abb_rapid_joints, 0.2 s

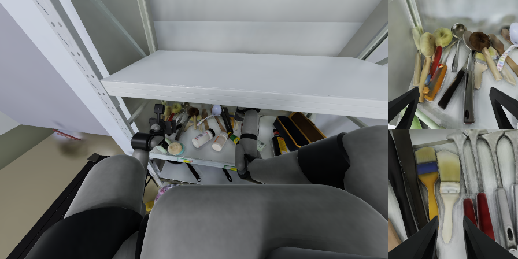R joints -11 -15 16 -101 -8 73 9, 636 -264 85, 58 -21 -78, -35 -94 0, 31. L joints 21 23 9 -150 23 56 1, 523 205 158, 90 -14 -41, -14 -99 1, 89. Torso joints 600. Base. Camera 65 59 563, 70 -1 -72, -1 -100 0
T_ROB_R: MoveAbsJ [-10.9,-14.8,16.3,-101.1,-8.0,73.1,8.6], vmax, fine, tool0;
T_ROB_R: g_MoveTo 30.8;
T_ROB_L: MoveAbsJ [21.4,22.8,9.0,-149.6,23.0,56.1,0.9], vmax, fine, tool0;
T_ROB_L: g_MoveTo 89.3;
Set_torso [600.0];
Set_base [0.0,0.0,0.0];

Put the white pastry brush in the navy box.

T_ROB_R: MoveAbsJ [-10.7,-15.4,16.7,-99.4,-9.0,70.8,8.0], vmax, fine, tool0;
T_ROB_R: g_MoveTo 30.4;
